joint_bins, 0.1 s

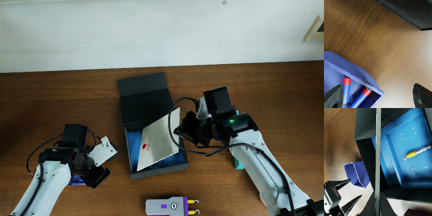R joints 15 98 79 -42 -33 44, 377 -54 195, 25 64 -73, -24 -69 -68, 3. L joints -4 89 58 -49 10 44, 298 198 97, 15 -19 -97, -76 -65 1, 67. Camera 60 -7 941, 47 0 -88, -3 -100 -1

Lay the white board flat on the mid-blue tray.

128 128 126 131 127 128 0 128 128 128 128 128 128 163
